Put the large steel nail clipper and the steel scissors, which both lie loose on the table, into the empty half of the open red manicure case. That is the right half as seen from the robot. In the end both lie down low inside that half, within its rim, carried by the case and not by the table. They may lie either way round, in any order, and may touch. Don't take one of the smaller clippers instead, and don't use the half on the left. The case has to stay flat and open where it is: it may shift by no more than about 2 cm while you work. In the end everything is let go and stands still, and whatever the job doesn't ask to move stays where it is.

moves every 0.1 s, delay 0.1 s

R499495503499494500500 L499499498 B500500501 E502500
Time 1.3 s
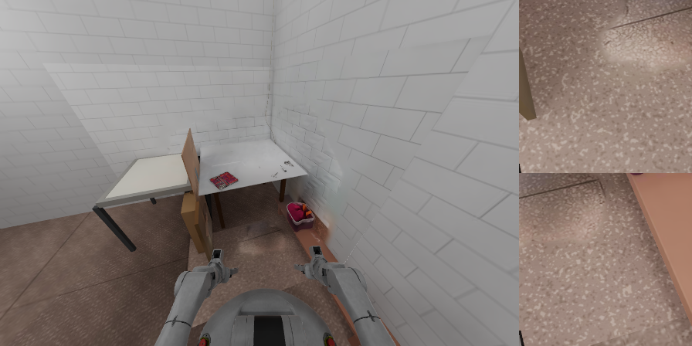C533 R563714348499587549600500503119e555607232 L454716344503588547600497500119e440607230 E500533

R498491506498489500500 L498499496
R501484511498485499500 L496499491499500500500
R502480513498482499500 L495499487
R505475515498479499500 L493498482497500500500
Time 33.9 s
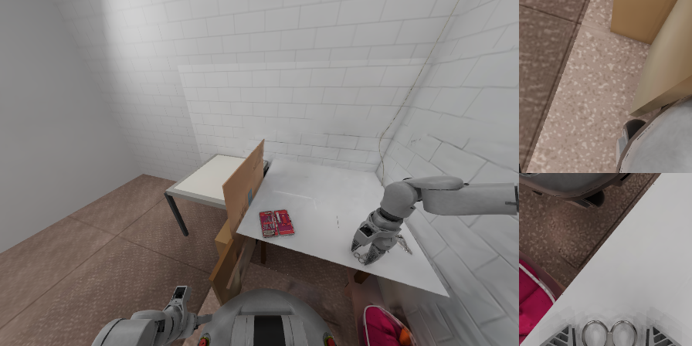C534 R602654326500600499463501593048e634531256 L434707292503596528600496501119e427594195 E500533

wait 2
R501502500
R502504499
R501504499
R500504499
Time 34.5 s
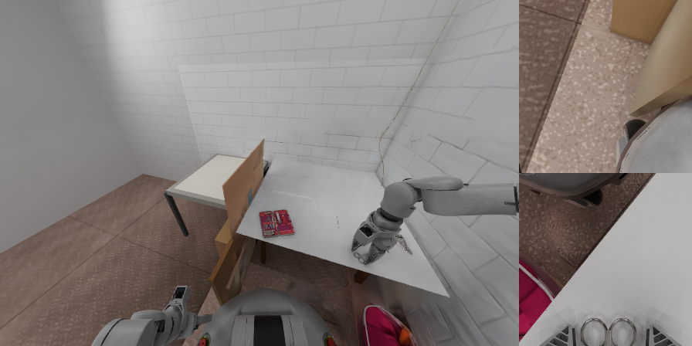C534 R603654327500600500464500593048e634531257 L434707292503596528600496501119e427594195 E500533

R500503499
R500503499
R499501499500499500495
R499501498500499500495
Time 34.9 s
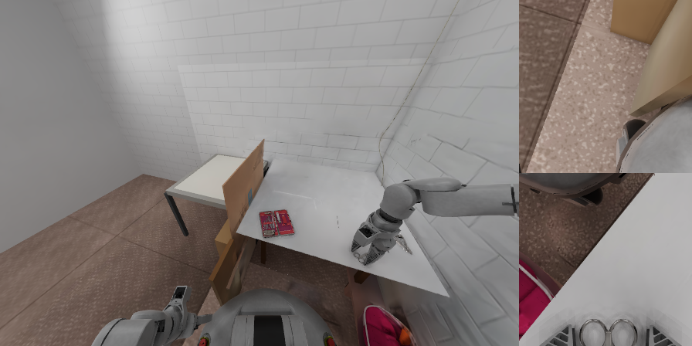C534 R603655327500600500464500593047e634531257 L434707292503596528600496501119e427594195 E500533

R500501499500499500495
R500501499500499500495
R500500499500499500495
R500500499500500500495
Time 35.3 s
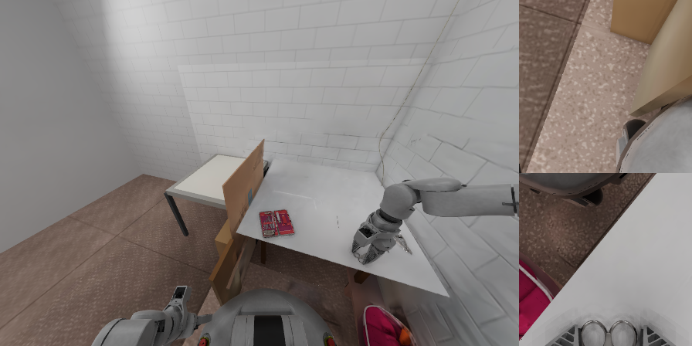C534 R603655327500600500463500593039e634531257 L434707292503596528600496501119e427594195 E500533

R500500500500500500495
R500500499500500500495
R500500499500500500495
R500500499500500500495
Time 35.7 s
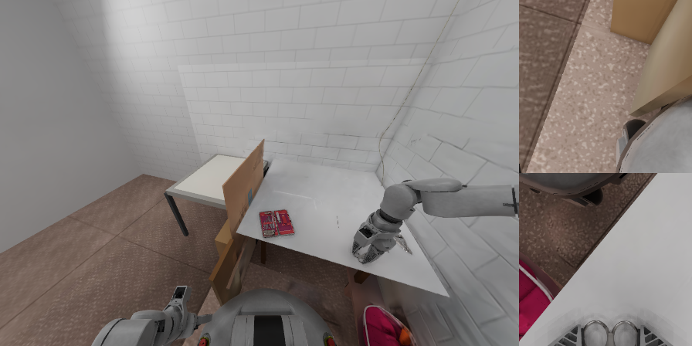C534 R603655327500600500463500593036e634531257 L434707292503596528600496501119e427594195 E500533

R500500499500500500508
hold
hold
hold
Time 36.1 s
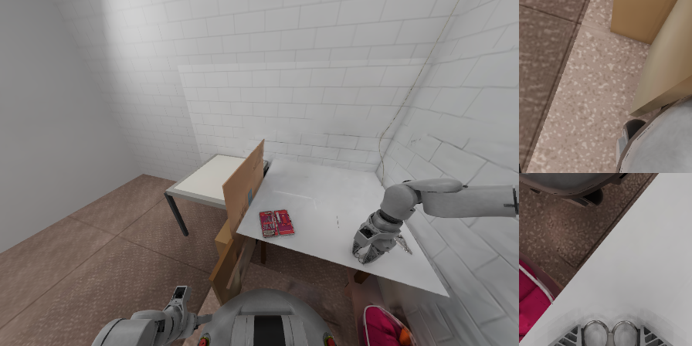C534 R603655326500600500463500593036e634531256 L434707292503596528600496501119e427594195 E500533

R500493500
R499486501
R483475512501498500500
R469470517501496500500
R455478518499485500500
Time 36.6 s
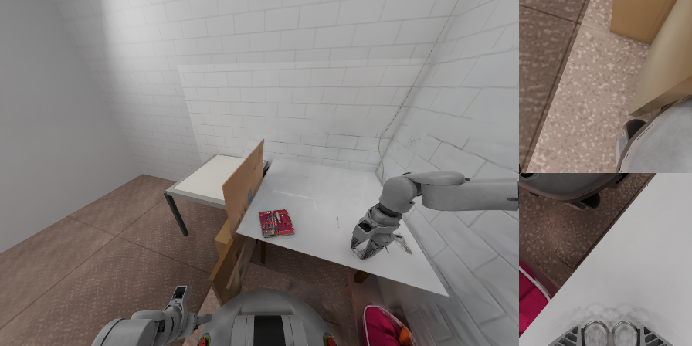C534 R599648329500600501461499592036e633529259 L434707292503596528600496501119e427594195 E500533

R446486520499475499500
R445496516498468499500
R448500514498465499500
R451502515498464500500
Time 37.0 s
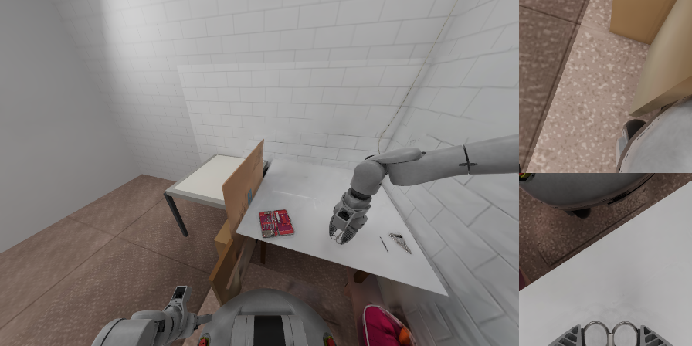C533 R583642341500600501431499572036e633520282 L440708294503596528600496501119e433595197 E500533

R453503516499464500500
R452505518499465499500
R448506519499465499500
R445509519499469500500e456513542
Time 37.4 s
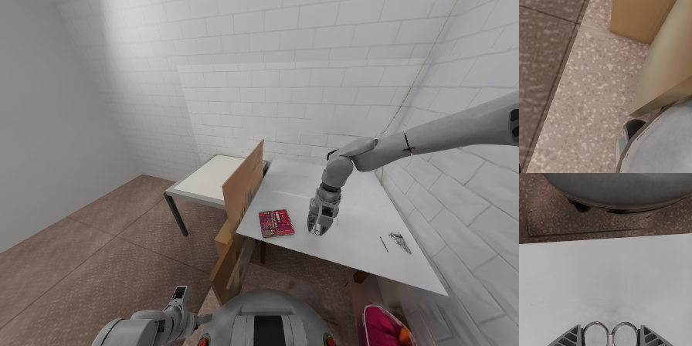C533 R566642349500600501407500536036e622516299 L440708294503596528600496501119e433595197 E500533

R444511519499473500500e453520538
R453514514499484500500
R460514511499493500500
R472510508
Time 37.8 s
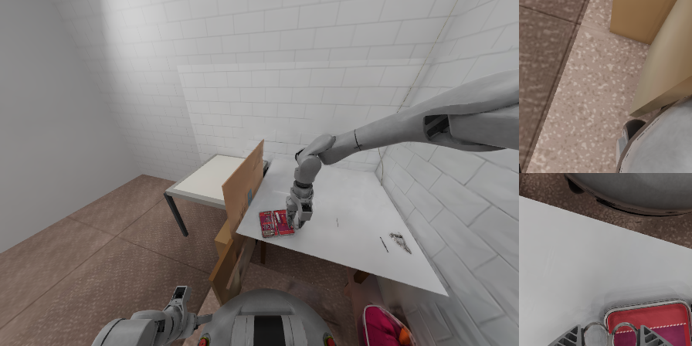C533 R545645358501600501400501500036e604522313 L440708294503596528600496501119e433595197 E500533

R481508503
R489504500
R493501498
R495499499
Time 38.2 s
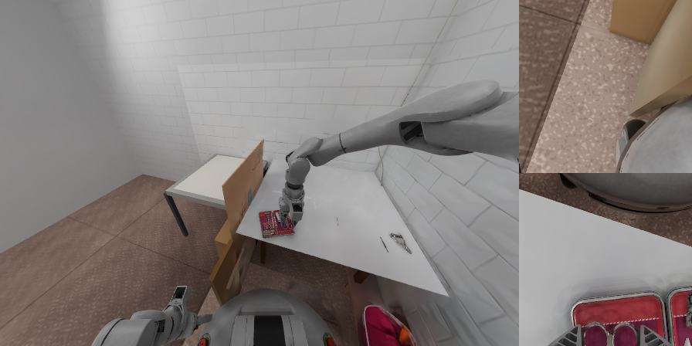C533 R538649360501600501400501498036e597525317 L440708294503596528600496501119e433595197 E500533

R495499499
R495499499
R495499499
R496499499
R498500499
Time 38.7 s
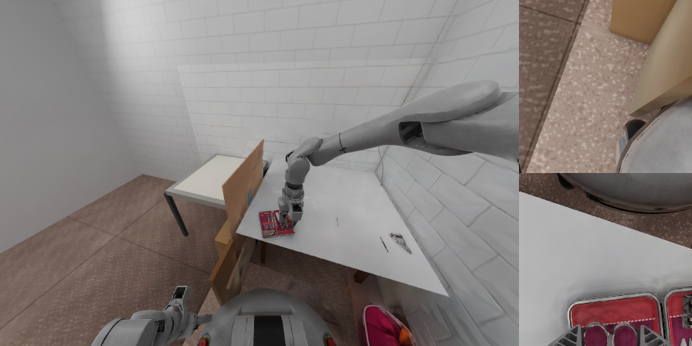C533 R538649360501600501400501498036e597525317 L440708294503596528600496501119e433595197 E500533

hold
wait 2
R499505500
R499510500
R500513502
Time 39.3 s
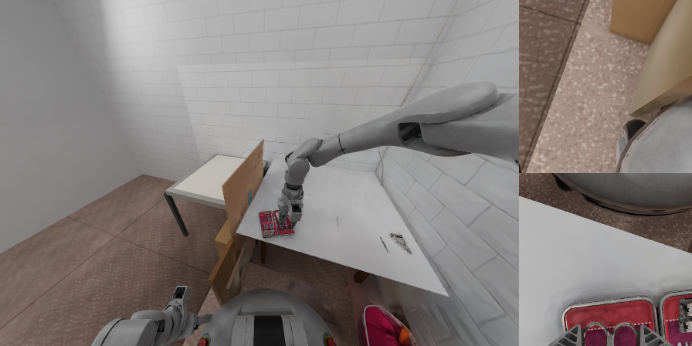C533 R537650359500600500400500498036e597526317 L440708294503596528600496501119e433595197 E500533

R502515503
R502512502
R503508501
R504504502
